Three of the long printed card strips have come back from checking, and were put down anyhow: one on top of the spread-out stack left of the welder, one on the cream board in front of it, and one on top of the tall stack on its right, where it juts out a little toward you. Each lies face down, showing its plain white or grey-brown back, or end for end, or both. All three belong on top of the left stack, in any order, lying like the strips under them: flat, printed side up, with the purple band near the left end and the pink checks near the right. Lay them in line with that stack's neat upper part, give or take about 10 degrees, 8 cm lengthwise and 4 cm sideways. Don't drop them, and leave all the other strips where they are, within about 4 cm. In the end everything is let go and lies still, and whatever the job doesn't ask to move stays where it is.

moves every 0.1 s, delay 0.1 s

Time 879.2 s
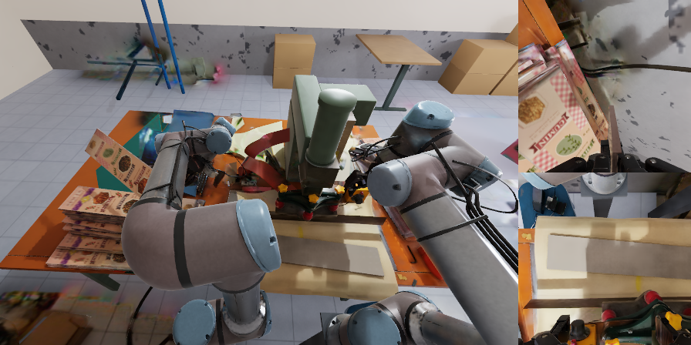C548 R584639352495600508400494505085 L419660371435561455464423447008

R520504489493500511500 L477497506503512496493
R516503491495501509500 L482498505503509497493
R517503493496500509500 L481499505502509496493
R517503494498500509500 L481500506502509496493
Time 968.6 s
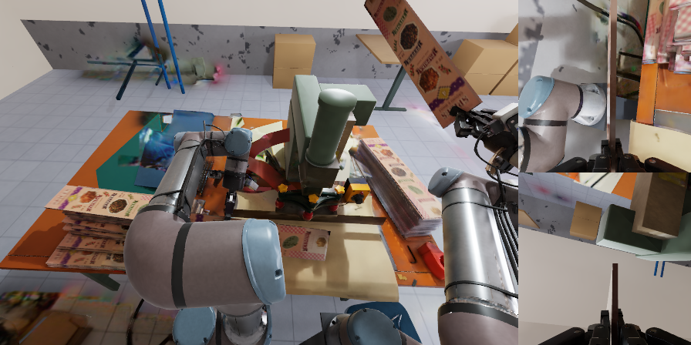C548 R631575379481506598404519480008 L472671346484571431490568572007

R483497496505497505492 L479497507494502502494
R483497495505497505492 L479497507494502501494
R482497494506497505492 L478497508494502501494
R481497493506497505492 L477497508494502501494
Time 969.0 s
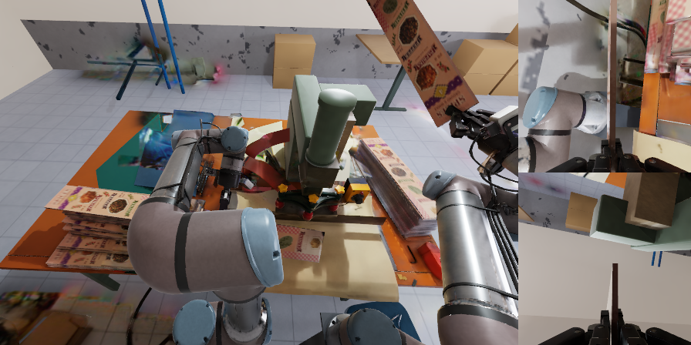C548 R627575379478500598404516479008 L467670347482567428490572569007

R481497493506497506492 L476497508494502501494
R481497493506497506492 L476497508494502501494
R481497493506496506492 L476497508494502501494
R483498494506497505492 L479498507494501501494
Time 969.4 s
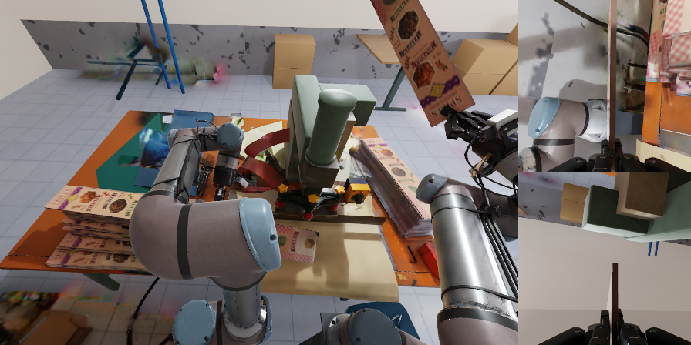C548 R623574377476494597403512477008 L462669349481563425491575566007

R483498493506497505492 L479498507494501501494
R483499493506496505492 L479498507494501500494
R483499492506496505492 L478497507494501500494
R482499491506496505492 L477497507495502500494
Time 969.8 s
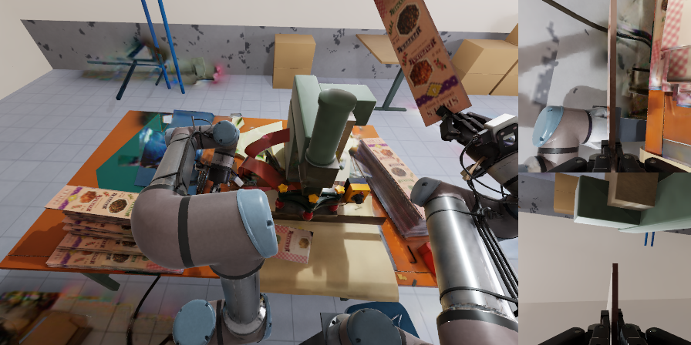C548 R619573376474489596404509475008 L456669351480559422491578562007

R482500491505496505492 L476497508495502500494
R482500491505496505492 L476497508495502500494
R482500491505496505492 L476497508494502500494
R483499491505496505492 L478497507495501500494
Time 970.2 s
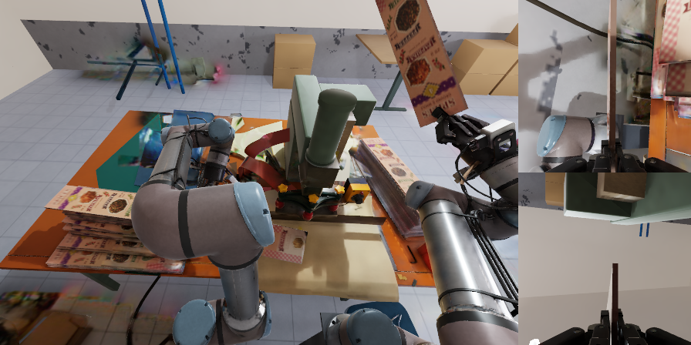C548 R615573374471483594404506472008 L451668352479556420492581559007

R483500491506496505492 L478497507495501500494
R484500490506496505492 L478497506495501499494
R484500490506496504492 L477497507495501499494
R484501489506496505492 L477497507495501499494
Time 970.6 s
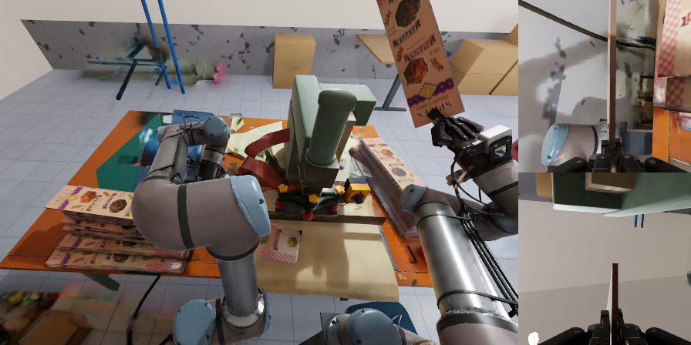C548 R611573371469478592405503469008 L446667354478553418493583555007

R483501489506496505492 L476497507495501499494
R483502489506495505492 L476497507496501499494
R483502489506495505492 L476497507496501499494
R485501490505496504492 L478498506496501499494
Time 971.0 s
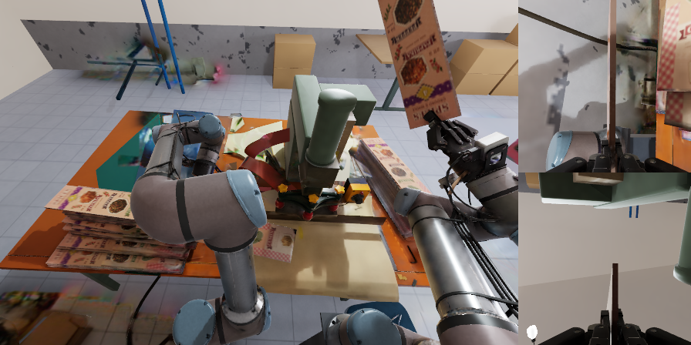C548 R607573369467472590406501465008 L440666355478550416494585552007

R486502490505496504492 L478498506496501499494
R486502489505496504492 L478498506496501499494
R485502488506496504492 L477497507496501499494
R485503487506495505492 L477497507496501499494
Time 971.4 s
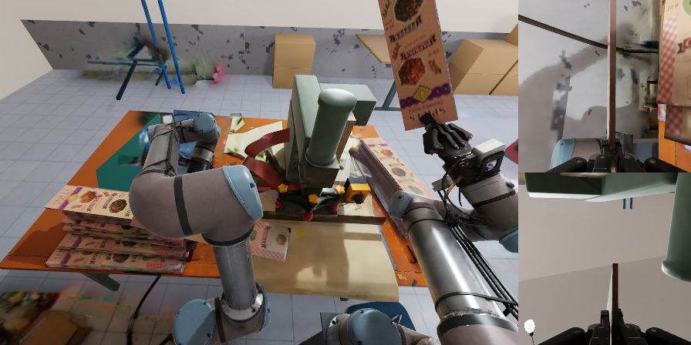C548 R603573366465467587407499462008 L435666357478547415495587550007

R485503487507495505492 L476497507496501499494
R485503487507495505492 L476497507497501499494
R485503487507495505492 L476497507497501499494
R487503489505496504492 L480498506497500499494
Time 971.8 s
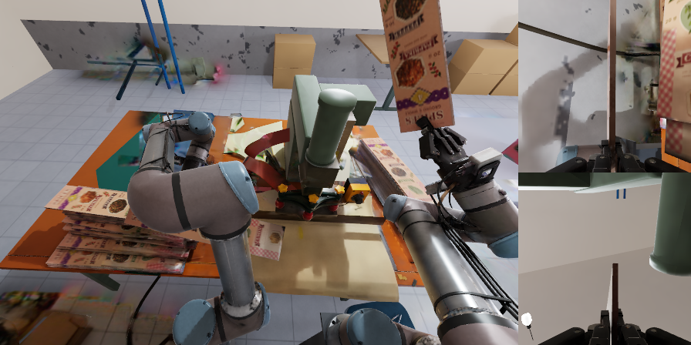C548 R600573363463460584409497458008 L429665358478545414496588547007

R488503489505496504492 L480498506497500499494
R488504488505496504492 L480498506497500498494
R488504487506496504492 L478498507498500498494
R487505486506496504492 L477498507498500498494
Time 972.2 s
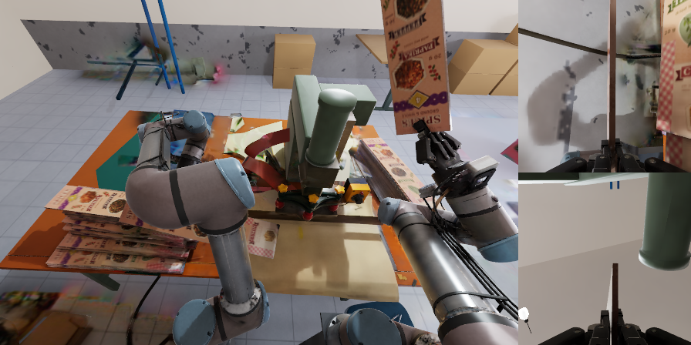C548 R597574360461455581411496455008 L424664359478543413497589545007

R487505486507495505492 L476498508
R487505486507495505492 L476498508498500498494
R487505486507495505492 L476498508497501498494
R490504488505496504492 L481499506
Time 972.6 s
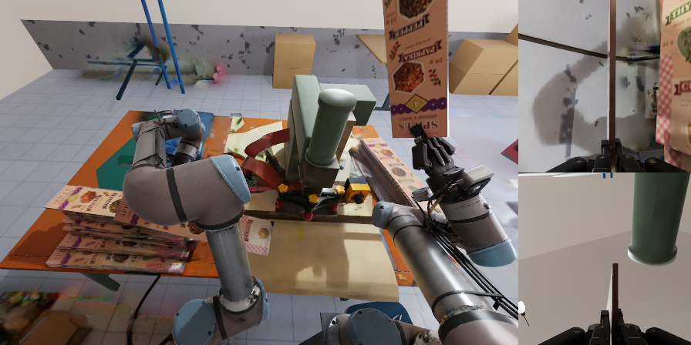C548 R594575357460450576413495451008 L419664361479543412499590544007

R490505488505496503492 L481499506
R490506488505496503492 L480499506
R489507487505496503492 L479499507499500499494
R489507486505496504492 L478499508
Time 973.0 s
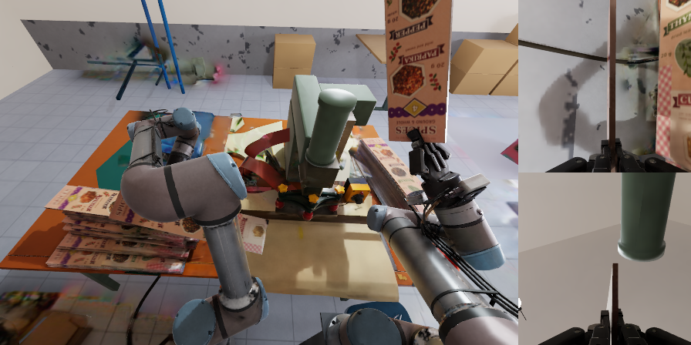C548 R591576354459445573415495448008 L414663363479541411500591542007

R489507486506496504492 L477499508499500498494
R489507485506495504492 L476499508
R489508485506495504492 L476498508498500498494
R489508485506495504492 L476498508
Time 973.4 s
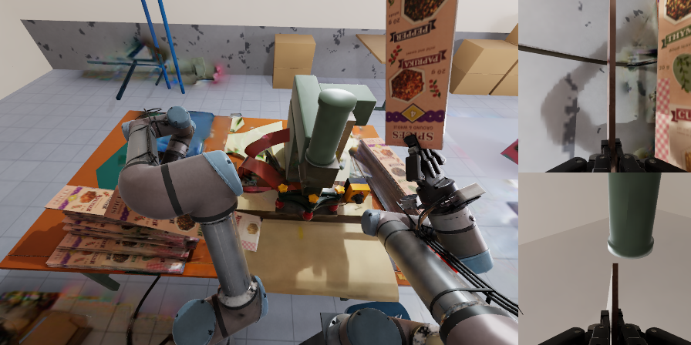C548 R589577351458440568417495445008 L409663364479541411501591542007

R488509486505495504492 L476499509
R488509487504495504492 L476499509499500498494
R488510487504495503492 L476500510
R488510487503496503492 L477500510
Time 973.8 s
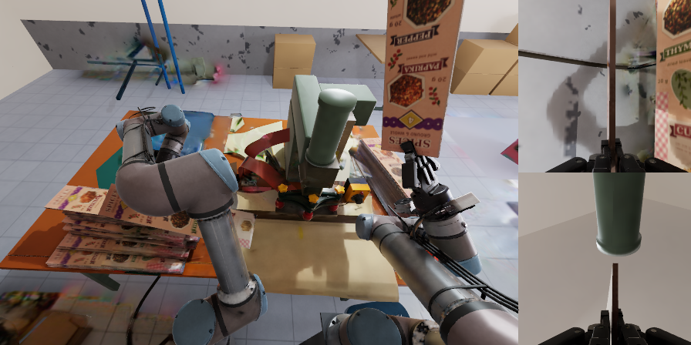C548 R586579347458436564420494441008 L403663366480540411502591541007

R488510487503496503492 L477500510500500498494
R488511488503496502492 L477500510
R488510487503496502492 L477500509
R488510487504495502492 L476500509500499498494
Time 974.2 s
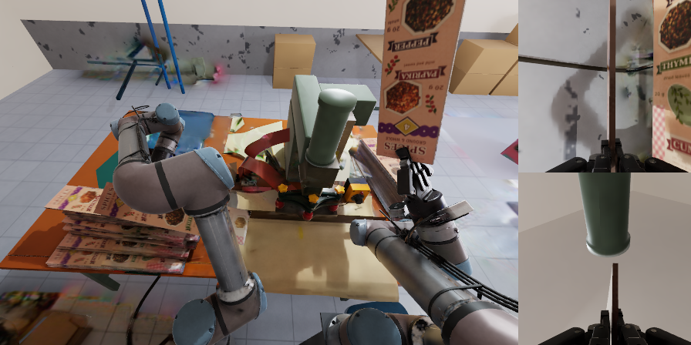C548 R583581344457433561422494438008 L397662368481541411504591541007

R491508490503496502492 L482500507
R490509492502496501492 L482500508
R489510493501496501492 L481500508
R488511493500496500492 L480501509
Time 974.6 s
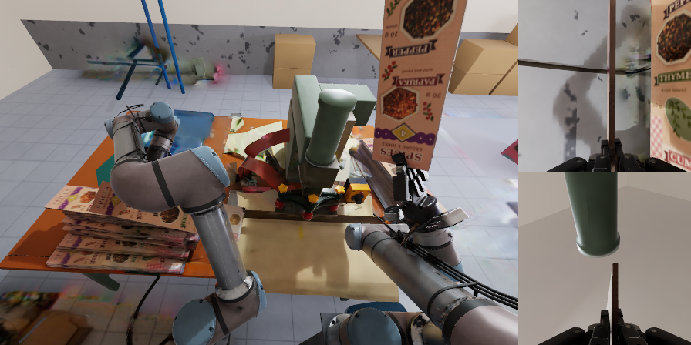C548 R580583342456431557424494435008 L393662370482541411504591541007

R487512493500496500492 L478501510500500499494
R486512492500496499492 L477501510
R486512492500496499492 L477501510501500498494
R485512492500496499492 L477501510
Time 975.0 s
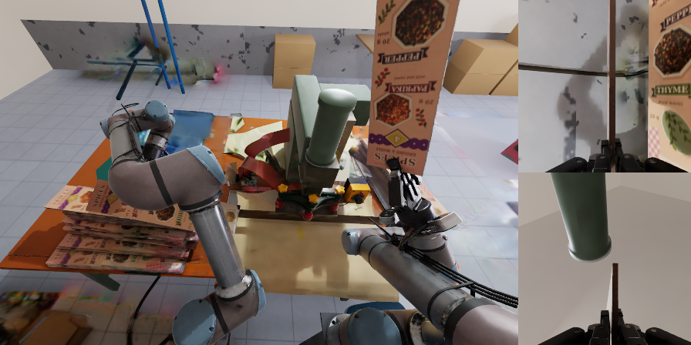C548 R577586340454431556427494432008 L388662372482541411505591541007

R486511492500496499492 L478501510
R486511493499496499492 L477501510
R485511494498496499492 L477501510501499499494
R485511495498496498492 L477502510
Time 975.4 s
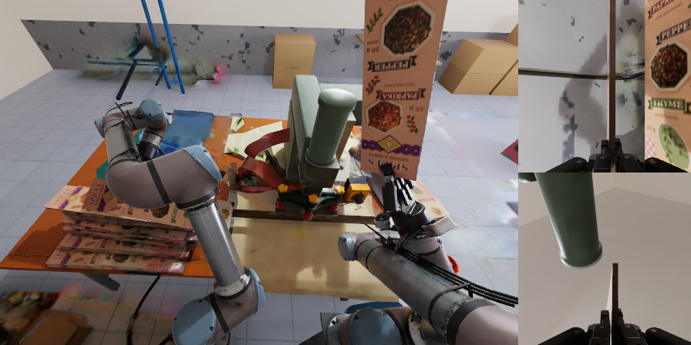C548 R574589338451432554429495430008 L382662375483543411506590542007

R485512496498496498492 L477502510502499499494
R485512497498496498492 L477502510
R485512497497496498492 L477502510
R484512497497495498492 L477502510502500499494
